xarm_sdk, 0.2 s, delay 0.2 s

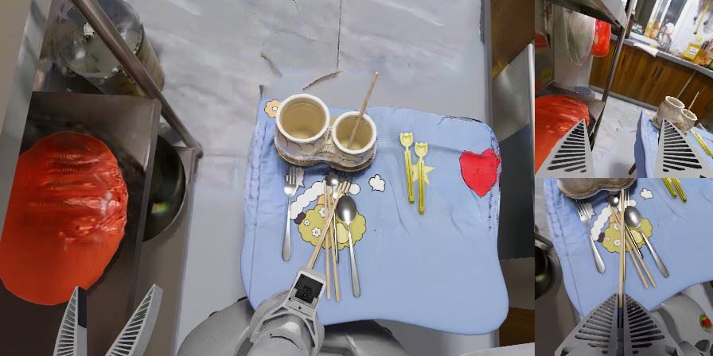R 345 8 65, 26 -5 -96, -33 -94 -3, 5. L 333 257 230, 92 -1 -38, 11 -95 30, 119. Camera 374 3 857, 22 9 -97, 9 -99 -7
right.set_servo_cartesian([345.2, 7.5, 65.1, -178.0, -15.1, -19.7])
right.set_gripper_position(37)
left.set_servo_cartesian([332.6, 257.3, 230.0, 141.9, -61.0, 41.2])
left.set_gripper_position(844)

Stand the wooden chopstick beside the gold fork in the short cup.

right.set_servo_cartesian([372.6, -1.5, 121.5, -166.7, -15.4, -36.9])
right.set_gripper_position(0)
